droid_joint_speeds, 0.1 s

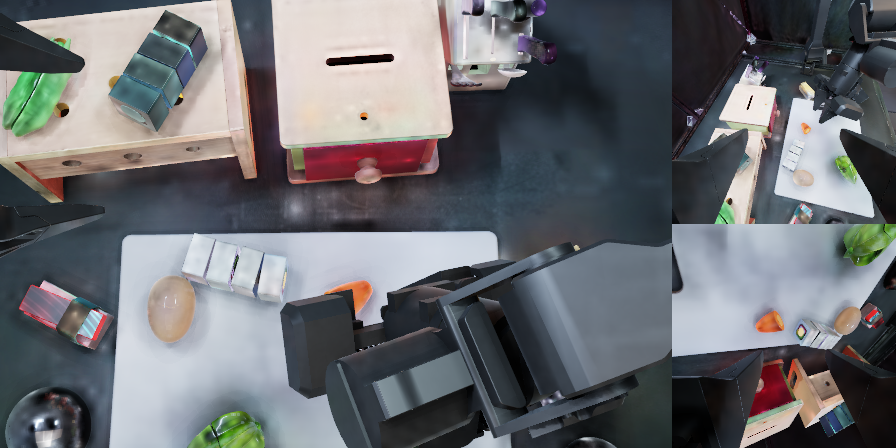R joints 28 86 62 -47 24 -84, -31 -53 115, 30 40 -86, -20 91 36, 59. L joints -1 55 74 -57 0 -1, 41 114 318, 12 -78 -61, -99 -16 1, 86. Camera -119 -21 700, 26 -2 -97, -5 -100 1

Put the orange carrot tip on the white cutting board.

done
